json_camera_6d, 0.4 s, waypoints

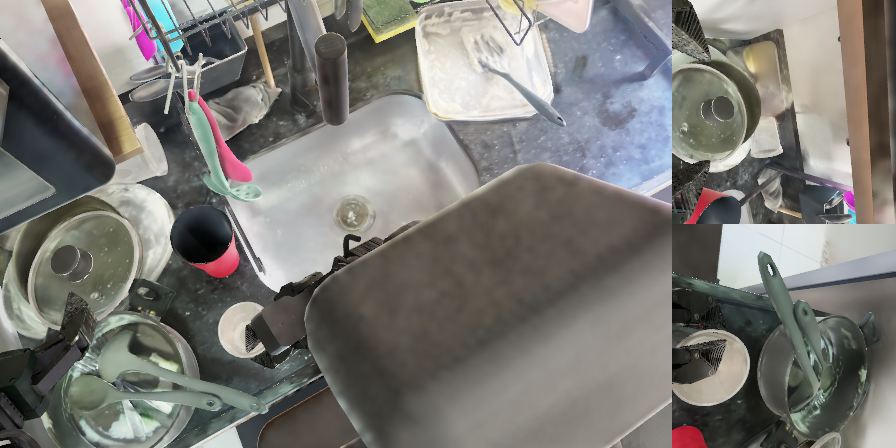R -114 180 792, -60 52 61, -55 -82 15, 8. L -360 84 669, -18 -58 79, 97 -22 5, 95. Camera 890, 0 -32 -95
{"right": {"position": [-0.114, 0.180, 0.792], "rotation": [-0.579, 0.247, -0.777, -0.552, -0.820, 0.150], "gripper": 0.008}, "left": {"position": [-0.360, 0.084, 0.669], "rotation": [-0.144, -0.782, -0.606, 0.974, -0.221, 0.054], "gripper": 0.095}}

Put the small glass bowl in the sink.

{"right": {"position": [-0.024, 0.083, 0.821], "rotation": [-0.688, 0.064, -0.723, -0.286, -0.939, 0.189], "gripper": 0.000}, "left": {"position": [-0.360, 0.084, 0.669], "rotation": [-0.144, -0.782, -0.606, 0.974, -0.221, 0.054], "gripper": 0.095}}
